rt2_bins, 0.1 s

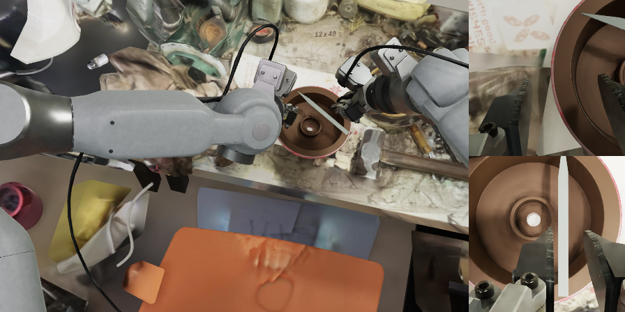R 600 -98 122, 22 37 -90, 85 -52 0, 21. L 589 10 92, 49 -11 -87, -20 -98 1, 38. Camera 118 -8 1098, 33 7 -94, 22 -98 0

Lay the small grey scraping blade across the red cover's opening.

0 124 122 136 128 128 128 200 121 134 141 129 128 128 158
